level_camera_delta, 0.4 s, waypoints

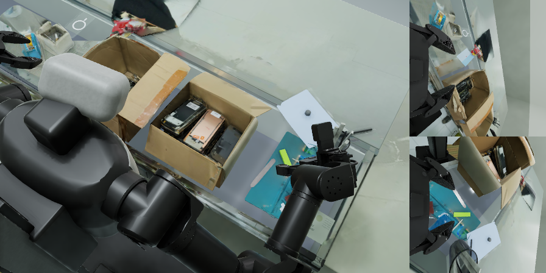R 263 1116 550, -32 80 50, 93 18 32, 92. L -522 942 854, 67 60 44, 56 -1 -83, 92. Camera 1216, 0 87 50, 100 0 0

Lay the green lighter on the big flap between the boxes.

R475547542467495491500
